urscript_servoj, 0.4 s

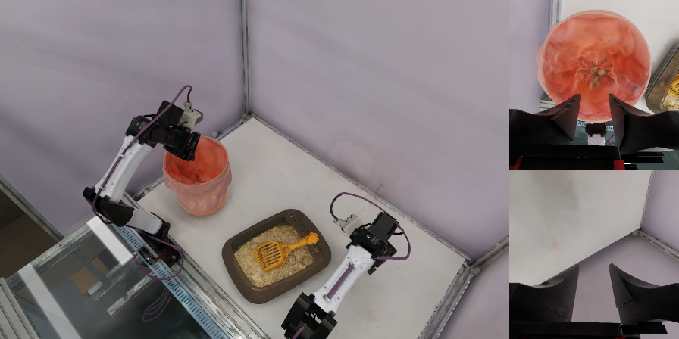R joints 1 97 95 -61 2 -78, 406 -337 215, 47 -2 -88, 87 -19 46, 51. L joints 10 69 96 -81 0 1, 228 350 315, 58 11 -80, 16 -99 -2, 50. Camera -155 -346 1200, 44 42 -79, 69 -72 0
servoj([0.0214, 1.6964, 1.6623, -1.0626, 0.0275, -1.3563]) # right
rq_move(105) # right
servoj([0.1739, 1.1983, 1.6730, -1.4066, -0.0082, 0.0228]) # left
rq_move(109) # left

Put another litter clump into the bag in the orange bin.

rq_move(106) # right
servoj([0.1809, 1.2375, 1.7938, -1.5321, 0.0079, 0.0228]) # left
rq_move(106) # left
